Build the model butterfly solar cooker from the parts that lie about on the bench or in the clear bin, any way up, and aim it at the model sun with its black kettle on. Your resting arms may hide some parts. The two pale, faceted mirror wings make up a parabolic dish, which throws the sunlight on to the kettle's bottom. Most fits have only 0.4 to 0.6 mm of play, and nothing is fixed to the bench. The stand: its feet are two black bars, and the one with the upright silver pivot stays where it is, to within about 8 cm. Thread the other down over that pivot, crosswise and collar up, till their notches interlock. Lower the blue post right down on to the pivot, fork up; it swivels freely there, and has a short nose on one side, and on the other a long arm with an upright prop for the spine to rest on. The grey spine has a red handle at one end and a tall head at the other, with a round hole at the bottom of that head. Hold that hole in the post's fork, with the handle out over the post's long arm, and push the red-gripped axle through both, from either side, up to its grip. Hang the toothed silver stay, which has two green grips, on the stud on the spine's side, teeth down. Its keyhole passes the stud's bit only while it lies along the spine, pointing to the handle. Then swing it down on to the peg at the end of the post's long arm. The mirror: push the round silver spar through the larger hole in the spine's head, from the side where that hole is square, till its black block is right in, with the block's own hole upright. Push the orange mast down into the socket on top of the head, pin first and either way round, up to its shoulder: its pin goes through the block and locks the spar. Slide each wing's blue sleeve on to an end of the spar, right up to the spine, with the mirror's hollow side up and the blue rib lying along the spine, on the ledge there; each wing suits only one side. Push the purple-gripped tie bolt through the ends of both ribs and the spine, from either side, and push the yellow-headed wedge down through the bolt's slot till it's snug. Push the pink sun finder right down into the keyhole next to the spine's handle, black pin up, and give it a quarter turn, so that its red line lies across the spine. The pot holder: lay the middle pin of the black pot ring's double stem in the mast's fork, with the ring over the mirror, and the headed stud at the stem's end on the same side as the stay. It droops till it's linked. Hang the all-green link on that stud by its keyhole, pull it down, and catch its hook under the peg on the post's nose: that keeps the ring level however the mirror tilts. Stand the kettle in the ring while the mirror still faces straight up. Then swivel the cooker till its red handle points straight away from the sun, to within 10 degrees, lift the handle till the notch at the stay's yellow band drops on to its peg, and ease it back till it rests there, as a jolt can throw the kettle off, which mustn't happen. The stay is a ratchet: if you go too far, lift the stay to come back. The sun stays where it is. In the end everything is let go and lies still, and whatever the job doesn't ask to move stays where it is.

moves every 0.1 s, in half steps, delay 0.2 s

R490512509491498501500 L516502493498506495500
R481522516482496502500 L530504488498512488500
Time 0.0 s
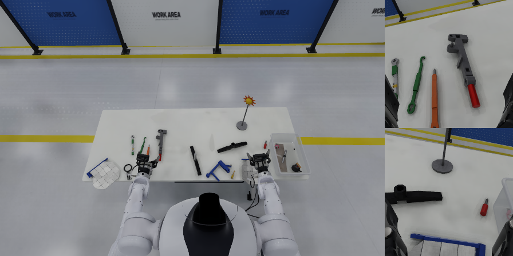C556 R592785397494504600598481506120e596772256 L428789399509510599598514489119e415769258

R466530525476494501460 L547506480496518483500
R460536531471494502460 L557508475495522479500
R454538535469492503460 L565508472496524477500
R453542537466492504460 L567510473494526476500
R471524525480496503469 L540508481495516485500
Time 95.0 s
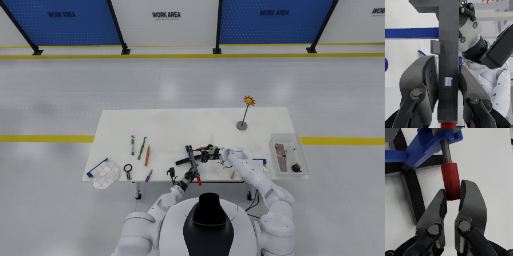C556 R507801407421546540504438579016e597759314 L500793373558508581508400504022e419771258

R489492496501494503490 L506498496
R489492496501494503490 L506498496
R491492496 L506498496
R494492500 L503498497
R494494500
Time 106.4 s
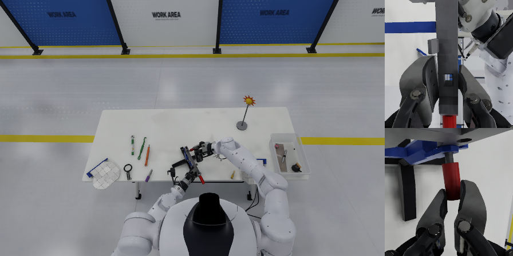C556 R496800408422557525475435572015e590748327 L501792373559507581508400504022e419771258

R491508494
R490508492
R490506492
R488506491
R490504492
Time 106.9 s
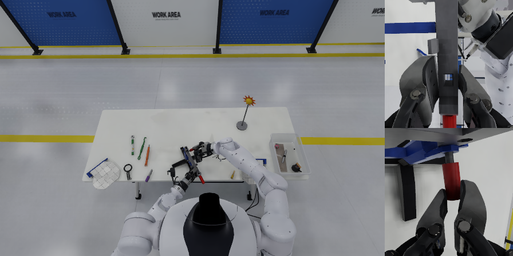C556 R496800408423558526475435572015e590748327 L501792373559507581508400504022e419771258

R493504491
R493504491
R493504491
R493504491
R493504491
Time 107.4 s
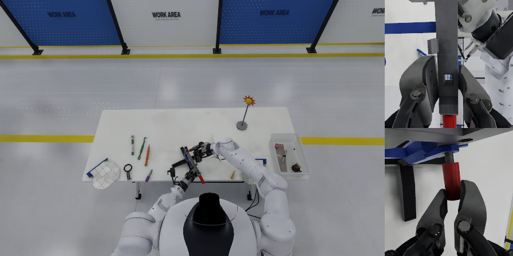C556 R496800408423558526476435572015e590748327 L501792373559508581508400504022e419771258

R493504491
R493504491
R496504490
R500502489500498500490
R503500488
R503500488499498497490
R500502489 L497502503
R497502490 L497502503
R497504492 L497502503
R497504492 L497502503
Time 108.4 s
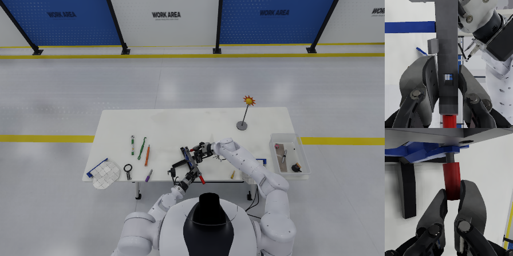C556 R497800407424559527474434571015e591748326 L501792372559507580508400504022e419771258

R497504492 L497502503
R497504492 L497502503
R498504495
R498504495
R500502496
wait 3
R500502496
R498502493500502500490
R494502489
R489502489
R485502488
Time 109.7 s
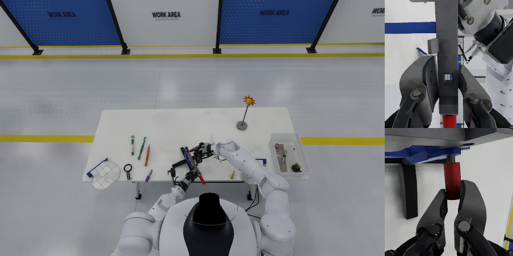C556 R496800406424559527475435571015e591749326 L501793373559507580508400504022e419771258

R484502487
R482500486
R482500486
R483500484
R484500485e500494504
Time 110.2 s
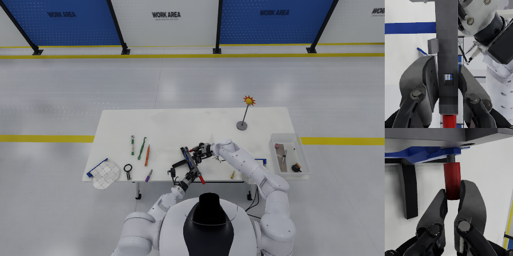C556 R496800406425559528475434571015e591749326 L501793373559508580508400504022e419771258

R484500485e500494504
R484500485
R486500486
R486500486
R486500486
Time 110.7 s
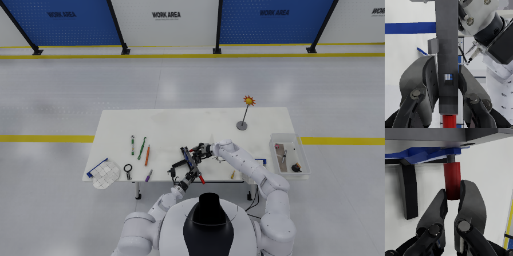C556 R496800406425559529476434571015e591748326 L501793373559508580508400504022e419771258

R486500486
R486498486499494502490
R487498489499490502490
R489498489497488503490
R490498492497488501490
R492498493498490499490
R492498493498492499490
R492498493499494502490
R492500493
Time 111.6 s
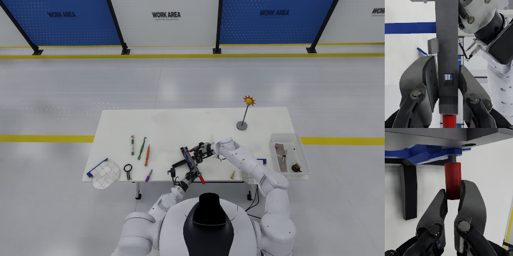C556 R496800406423559523472435570015e591746328 L501793373559508580508400504022e419771258

R492500493
R492498493
R492498493
R492500493
R492500493
R492498493
R488498491
R485498488500494500490
R482498486500494500490
R476498484499494502490
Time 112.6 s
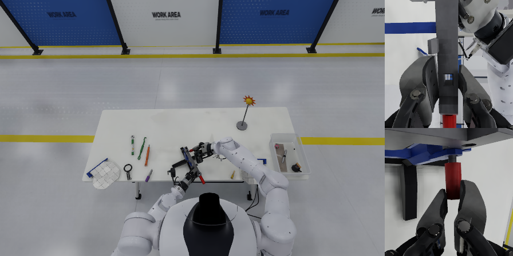C556 R496800406422559523471435570015e590746328 L501793373559508580508400504022e419771258

R474500483499494502490
R473498481
R473498481
R472498478
R472498478499494504490
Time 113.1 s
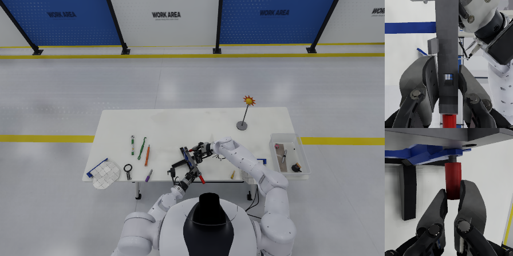C556 R495800406423559523470434569015e590746329 L501793373559508581508400504022e419771258

R470498477499494504490
R473498476499494504490
R473498476499494504490
R475498477497494503490 L503498497
R475498477497494503490e496496505 L503498497
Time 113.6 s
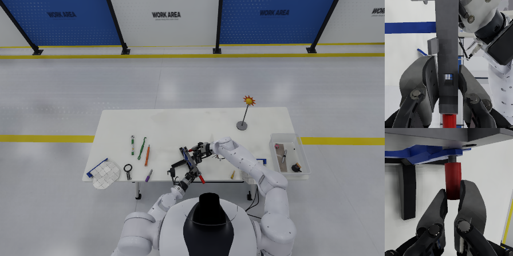C556 R495800406423559523470434569015e590746329 L501793373559508581508400504022e419771258

R475498477497494503490
R477498478499494504490
R477498476499494504490 L503498499
R477498476497494503490 L503498499
R479498477497494503490 L503498499
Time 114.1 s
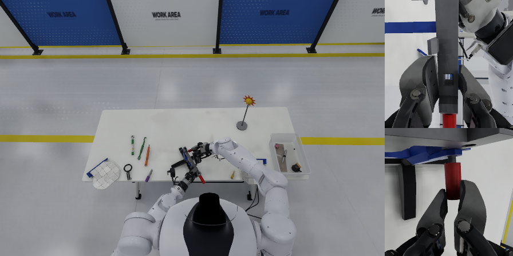C556 R494800406423559524470434569015e590745329 L500793373558508581508400504022e419771258

R478498479497494503490 L503498499
R478498479497492503490 L503498499
R481498482497494503490 L503498499
R484498485 L503498499
R487498489499496502490 L503498499
R491500494 L503498499
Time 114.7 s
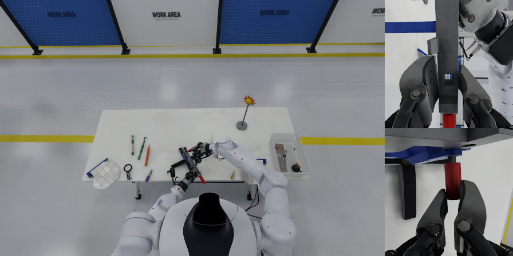C556 R494800406423559523470434569015e590745329 L501793373559508581508400504022e419771258

R491500494 L503498499
R494498498500498500490 L503498499
R497498501501500498490 L503498499
R497500501 L503498499
R499500504 L503498499
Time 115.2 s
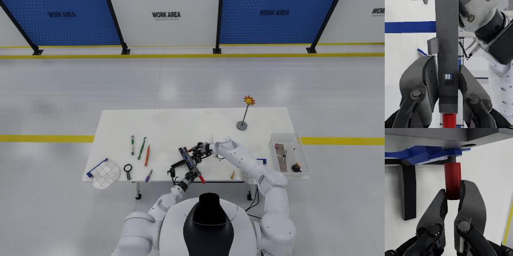C556 R494800406422559523470434569015e589745329 L501793373559508581508400504022e419771258

R502498505502502501490
R502498505
R500500504
R500500504
R500498504
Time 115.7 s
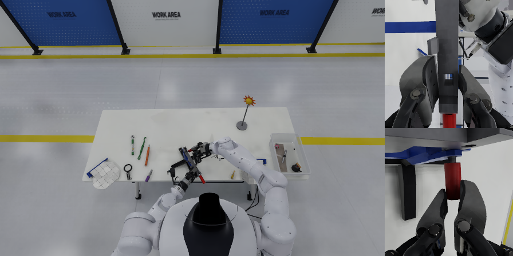C556 R494800406423559523470434569015e589745329 L501793373559508581508400504022e419771258

R500498504
R500500504
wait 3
L501498498501500498514
L501498498501500498511
L500500500500500500508
L497506501
L497504501
L497504501
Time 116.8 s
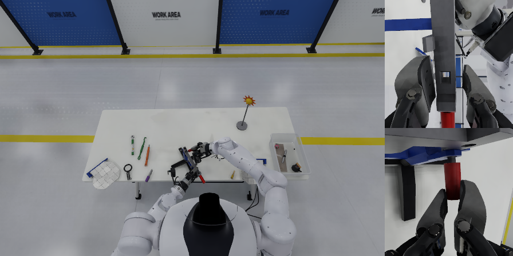C556 R494800407422559523471434569015e589745329 L501792373559507580507400503031e419771258

L492502493
L485500483
L476500469502500501500
L468500461503500503500
L469502464509500510500
L471500471516500515500
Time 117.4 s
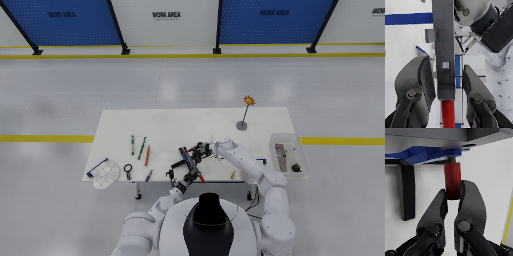C556 R494800407422559523471434569015e589745329 L498792369559506580508400502031e416769255

L478502485522502520500
L485504494527502524500
L487508501528502526500
L488508504528502526500
L487506506529502524500
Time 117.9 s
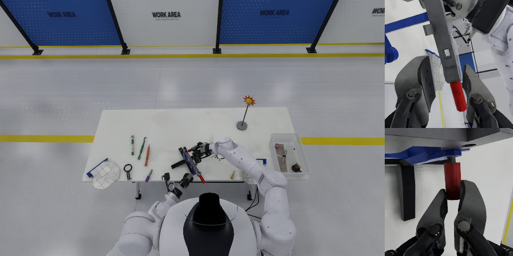C556 R494800407422559523471434569015e589745329 L493791364559500580524404483031e412765252

L488506504529502524500
L489508506528500526500
L489510506528500526500
L489508506529502524500
L489508506529502524500
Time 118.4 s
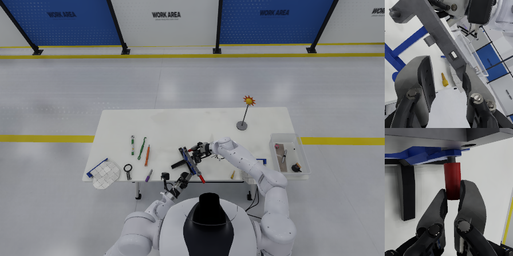C556 R494800407422559523471434569015e589745329 L490793365561493579544420459031e411766255

L490510509529502524500
L490510509529502524500
L490510509528502526500
L490510509528502526500
L489512511529500524500
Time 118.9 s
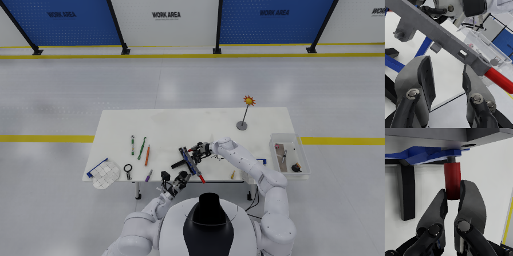C556 R494800407422559523471434569015e589745329 L488794366565486575558446439031e411767259

L489512511529500524500
L489512511528502526500
L489512511528502526500
L489512513528500526500
L490514513528502526500
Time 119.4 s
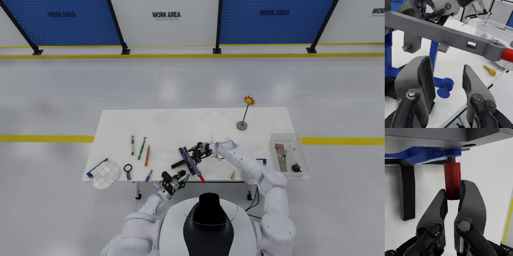C556 R494800407422559523471434569015e589745329 L486796368570482569566479428031e410767264

L490514513529502524500
L490514515529502524500e504504523
L490514513528502526500
L489512517531500525500
L491512518531500525500
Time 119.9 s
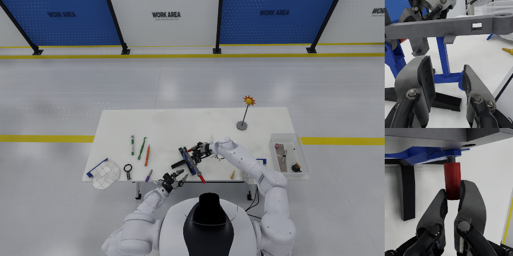C556 R494800407422559523471434569015e589745329 L485800371576481563565514426031e409768270

L493516517529500524500
L493516517529502524500
L493516517529502524500
L493516519529502524500
L493516517529500524500
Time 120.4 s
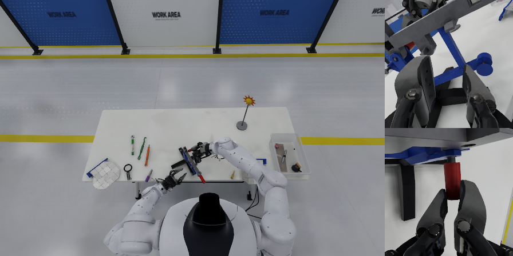C556 R494800407422559523471434569015e589745329 L483803374580482557557548434031e410768277

L493516519528500526500
L495516517529502524500
L494516519529502524500
L494518519529502524500
L494518519529502524500
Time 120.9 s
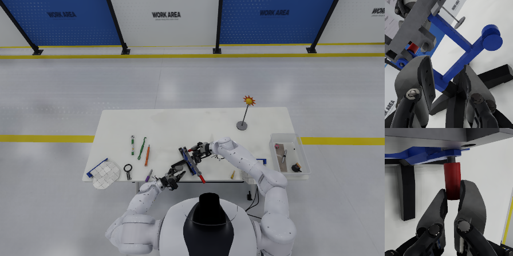C556 R494800407422559523471434569015e589745329 L481808378585487551542576450031e411768283

L494520519529500524500
L496518520527500524500
L497516518524500520500
L496512516517500516500
L497512514514500514500
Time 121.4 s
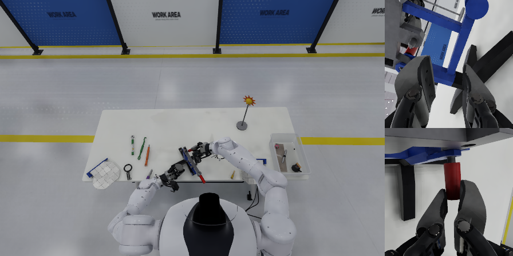C556 R494800407422559523471434569015e589745329 L480812382588493547523593472031e412767289

L497510512515502512500
L497510512516502513500
L499508508510500508500
L499506508507498505500
L500506506508500507500
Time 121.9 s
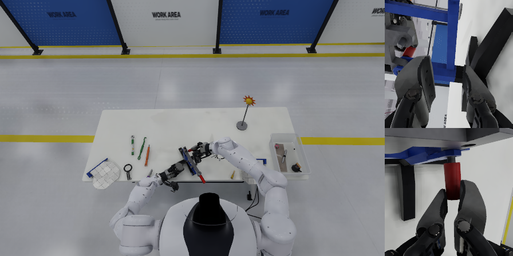C556 R494800407422559523471434569015e589745329 L480815385589497546511598485031e413767293

L500504506505500504500
L499500504
hold
hold
hold
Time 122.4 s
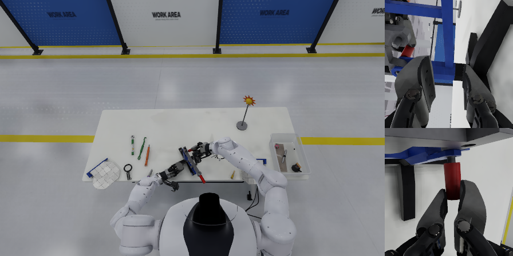C556 R494800407422559523471434569015e589745329 L479816386589498546508599489031e414767295

L510500506
L523500513
L534498518
L535498520499500502500
L526498515
L521498513
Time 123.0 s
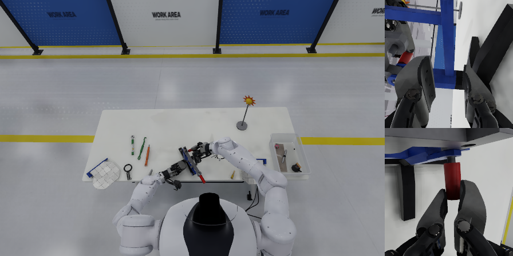C556 R494800407422559523471434569015e589745329 L484816388589498546508599489031e416768296

L518500509
L518500509
L513502510
L508502507
L509500506
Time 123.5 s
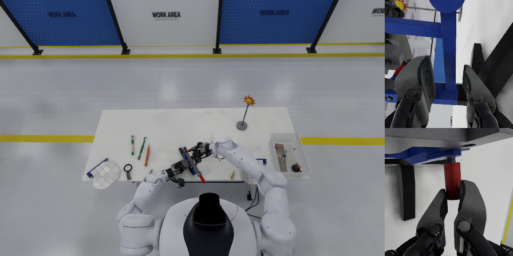C556 R494800407422559523471434569015e589745329 L489815391589498545507599489031e419768299

L510500506
L512502507
L509502506
L505500504
hold
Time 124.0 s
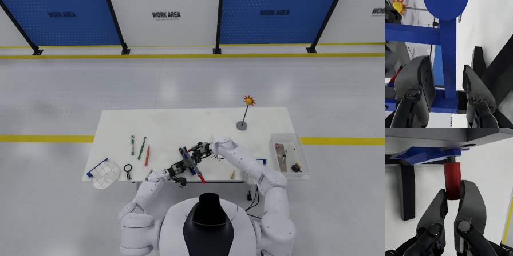C556 R494800407422559523471434569015e589745329 L492815392589498545507599489031e421768300

hold
L502502501500500500469
L502502501500500500469
L500500500500500500481
L499498502500500500488
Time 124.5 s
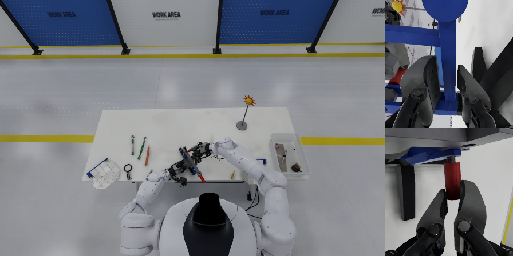C556 R494800407423559524471434569015e589745329 L492815392589499546507599489016e421768300

L499500502500500500488
L500498500500500500488
hold
hold
hold
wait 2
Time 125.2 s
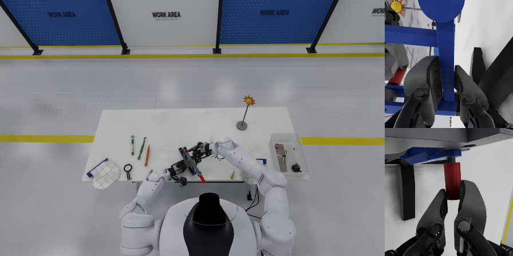C556 R494800407423559524471434569015e589745329 L492816392589499546507599489013e421768300

hold
R499498497
R497496497
R493496495
R491498494
R490498494
R488498491
R488498491
R488498493
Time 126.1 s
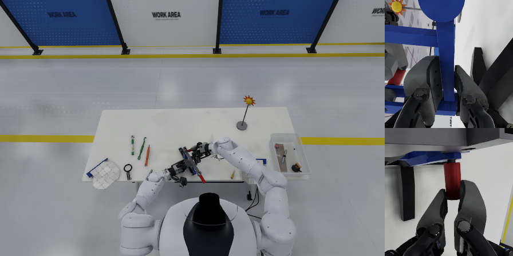C556 R493799406423559524471434569015e589745329 L492815392589499546507599489013e421768300

R491500494
R491500494
R491498494
R491498494
R491498494
R491498494
R493500495
R493500495
R495500496
R498500499
R502500501
R503500503501500498490
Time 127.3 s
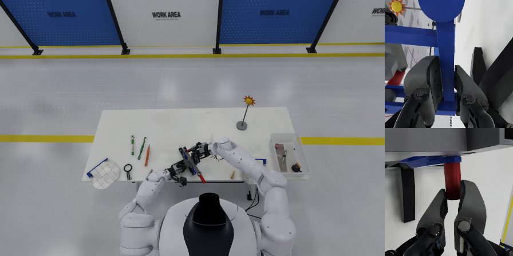C556 R492799406423559524471434569015e589746329 L492815392589499546507599489013e421768300

R501500503501500498514
R501500503501500498511
R502500501502500501509
hold
hold
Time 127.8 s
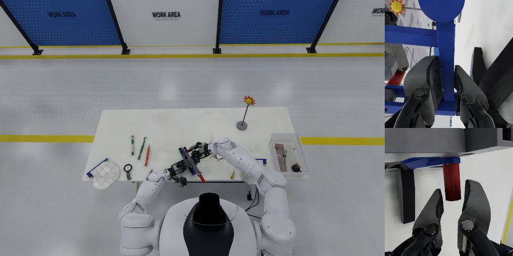C556 R492799406423559524471434569024e589745329 L492815392589499546507599489013e421768300

R503504499
R508496497
R516490493
R530480490
R539470490
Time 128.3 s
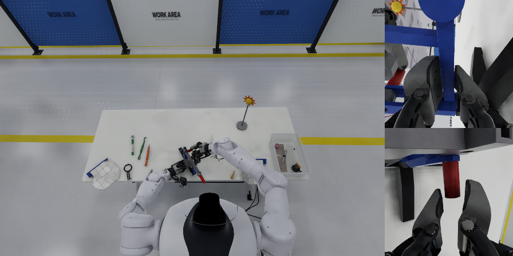C556 R493799406423559524471433568024e590745329 L492815392589499546507599489013e421768300

R550464488
R555460485
R536474491
R532478491
R539476488e541474488
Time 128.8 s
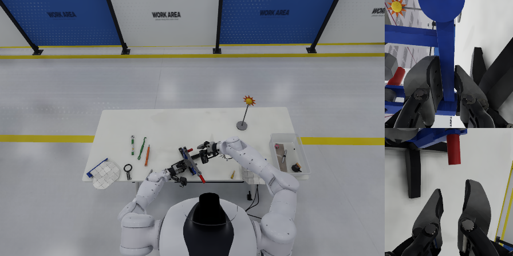C556 R505792403423559524471433569024e601743325 L492815392589499546507599489013e421768300

R542480493e538472491 L507502498500504500490
R527484496 L513500499500508500490
R508490497 L525498497500512500490
R502494501 L532500495500514500490
R500496500 L539498494500516500490
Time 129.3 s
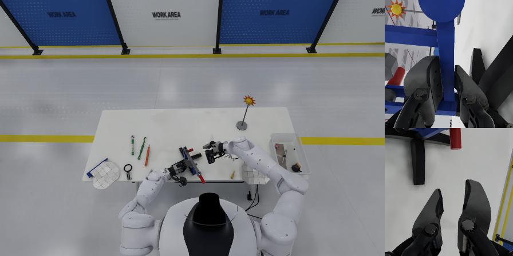C556 R513788401423559524471433569024e608739323 L493816392590499543506599489013e422768302

L539498494500518500490
L537498493500518500490
L533498498500514500490
Re504486506 L527498498500510500490
Re503484508 L518498498501506498490
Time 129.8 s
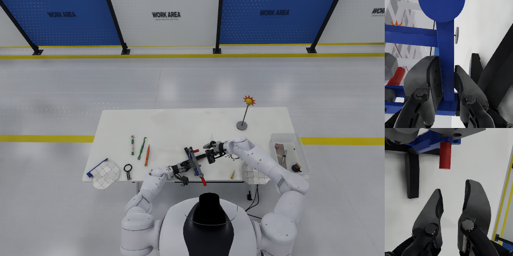C556 R513788401423559524471433569024e609739323 L500816391595499530505599488013e428766309

L514500497501506498490
L519500497500508500490
L521498495500508500490
L517498496500506500490
L514500497500506500490
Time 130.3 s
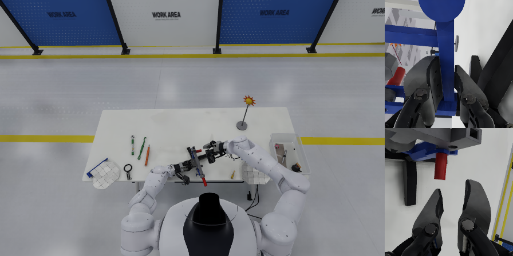C556 R513787401423559524471433568024e609737323 L504816391597499525504599488013e433765314

L514500497500508500490
L513498499
L509498499
L505500498
L505500498
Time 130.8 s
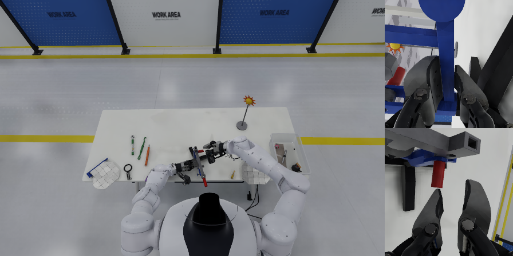C556 R513787401423559524471433569024e609737323 L506816390598499521504599487013e437763317

L505498498
L505498498
L503500497
hold
hold
